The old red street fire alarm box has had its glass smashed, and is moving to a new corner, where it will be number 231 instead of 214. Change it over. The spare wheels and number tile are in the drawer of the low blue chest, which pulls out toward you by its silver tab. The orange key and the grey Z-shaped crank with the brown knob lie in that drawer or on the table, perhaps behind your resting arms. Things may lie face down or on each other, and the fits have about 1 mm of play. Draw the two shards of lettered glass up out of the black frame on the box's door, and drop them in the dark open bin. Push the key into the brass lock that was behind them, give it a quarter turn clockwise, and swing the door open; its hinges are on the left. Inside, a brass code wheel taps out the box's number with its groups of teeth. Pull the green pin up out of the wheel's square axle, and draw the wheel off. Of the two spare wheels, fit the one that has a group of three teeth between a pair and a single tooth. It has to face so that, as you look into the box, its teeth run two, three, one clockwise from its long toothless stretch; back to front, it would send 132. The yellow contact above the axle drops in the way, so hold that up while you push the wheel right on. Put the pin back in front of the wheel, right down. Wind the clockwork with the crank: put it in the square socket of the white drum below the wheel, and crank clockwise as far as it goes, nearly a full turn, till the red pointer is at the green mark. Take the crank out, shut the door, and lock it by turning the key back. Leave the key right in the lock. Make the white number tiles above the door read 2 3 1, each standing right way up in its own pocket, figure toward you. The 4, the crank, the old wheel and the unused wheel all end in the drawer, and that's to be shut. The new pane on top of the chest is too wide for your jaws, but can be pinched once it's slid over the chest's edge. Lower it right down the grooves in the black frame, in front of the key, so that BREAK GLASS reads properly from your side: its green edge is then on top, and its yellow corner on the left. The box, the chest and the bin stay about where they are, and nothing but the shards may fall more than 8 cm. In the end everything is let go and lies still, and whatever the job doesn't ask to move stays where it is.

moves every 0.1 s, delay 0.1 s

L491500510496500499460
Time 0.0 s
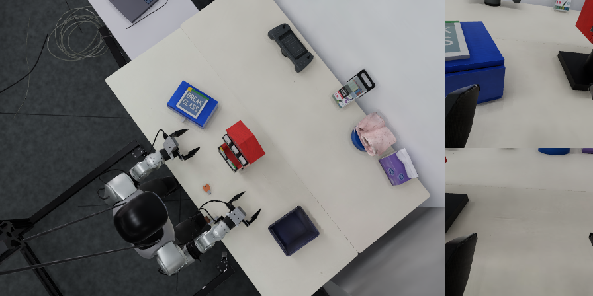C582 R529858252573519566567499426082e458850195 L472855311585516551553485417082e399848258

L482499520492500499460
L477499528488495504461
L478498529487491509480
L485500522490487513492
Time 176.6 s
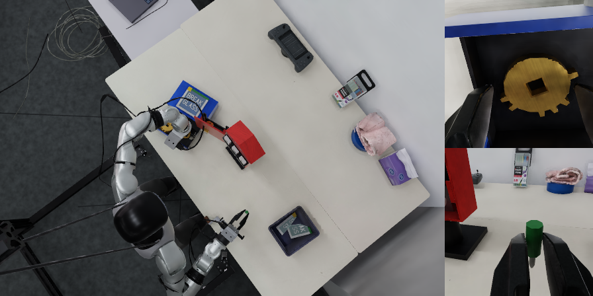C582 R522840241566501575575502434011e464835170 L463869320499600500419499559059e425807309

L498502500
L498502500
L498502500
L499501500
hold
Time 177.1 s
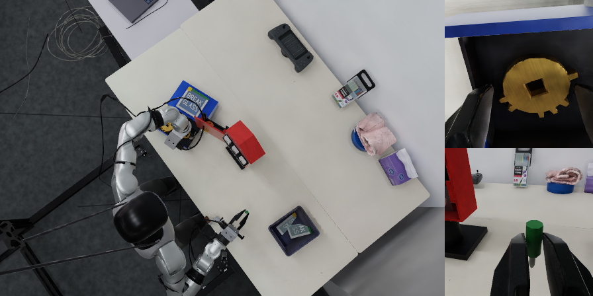C582 R522840241566501575575502434011e464835170 L462870320499600500419499558059e425807309

L499501500500500501475
L499501500500500501475
L499501500500500500486
L500501500500500500486
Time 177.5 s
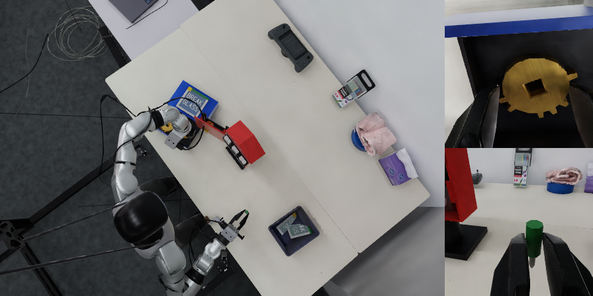C582 R522840241566501575575502434011e464835170 L462870320499600499419499558050e425806309

L499500500500500500486
L499501500
hold
L499492500
L499484500
L501477499
L503474498
L502474498
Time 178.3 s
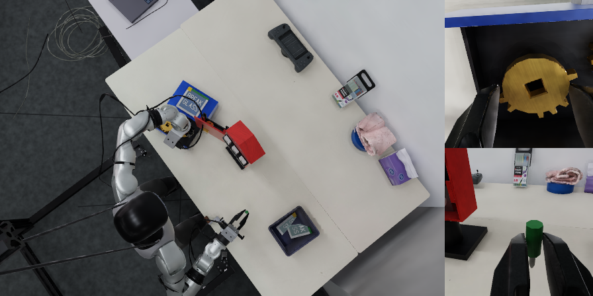C582 R522840241566501575575502434011e464835170 L462864320498600500418498558050e424804309

L502474499
L502483499
L502491498
L502496499
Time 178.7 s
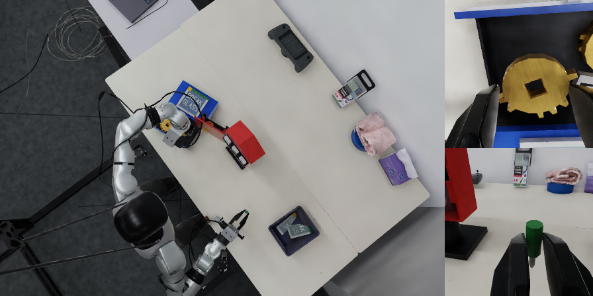C582 R522840241566501575575502434011e464835170 L462858320498600500418498558050e424801309

L502496500
L503496500
L503496499
L502497500
L501498500
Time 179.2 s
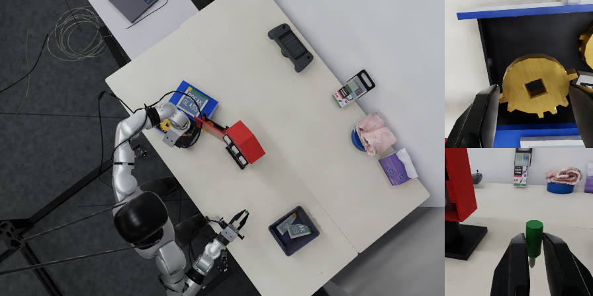C582 R522840241566501575575502434011e465835170 L462858320498600500418499558050e424801309

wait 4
R497505502493496500491
R494509505486491500491
R492512507482488500491
R493512507482488501491
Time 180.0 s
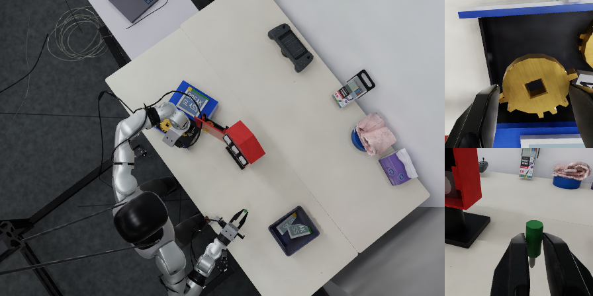C582 R520842243559512580581492442011e468832168 L462857320499600500418499558050e424801309

R493512507482489501491
R493512506481489501491
R493513506481489502491
R493513506481489502491
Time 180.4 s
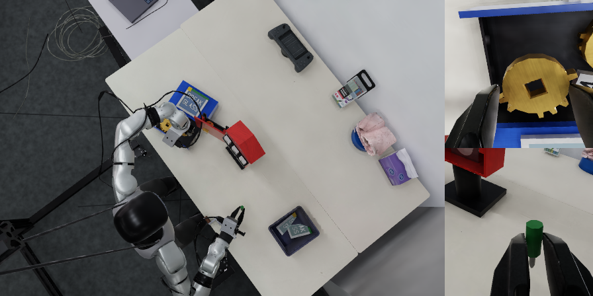C582 R517846245546531583589480458011e476826167 L462857320499600500418499558050e424801309

R493514505481489502491
R491516505480488502491
R492517504480489502491
R492517503480489502491
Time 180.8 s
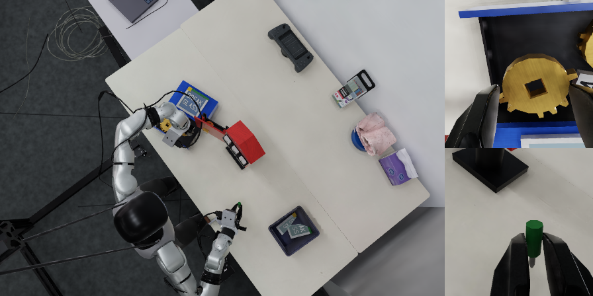C582 R515850249534549580593472478011e485821170 L462857320499600500418499558050e424801309

R492518502479489503491
R492518502478489503491
R492519501478490503491
R493521499478490502491
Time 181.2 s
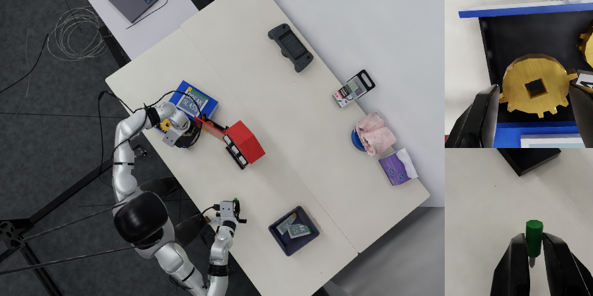C582 R512853252521567571595470500011e494818177 L462857320499600500418499558050e424801309

R493521498478490502491
R494520499478490502491
R497518499478491500491
R498518499478491500491
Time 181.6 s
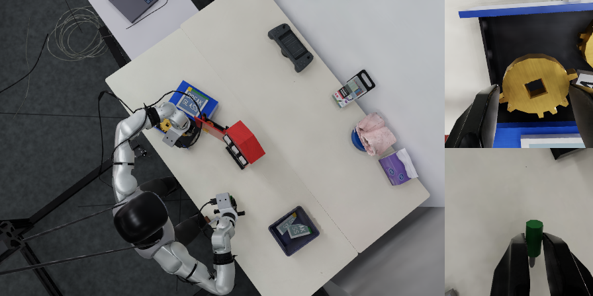C582 R507859253509583555594475522011e501816188 L462857320499600500418499558050e424801309

R498518499478491500491
R499517500478490500491
R499516500479490499491
R500515500479490499491
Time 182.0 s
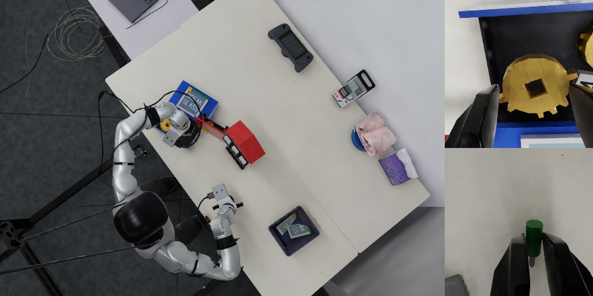C582 R505864255502594534589483542011e506814200 L462857320499600500418499558050e424801309

R500513501481492499491
R502510501484493498491
R503508502487494498491
R504506503488495498491
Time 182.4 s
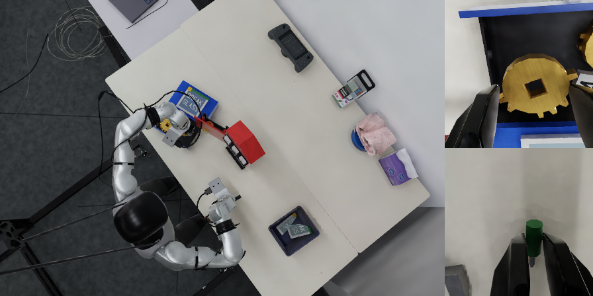C582 R503868255499599513583494555011e507811211 L462857320499600500418499558050e424801309

R504504505489495498491
R504503505490495498491
R504502505492495498491
R506500505496498497491
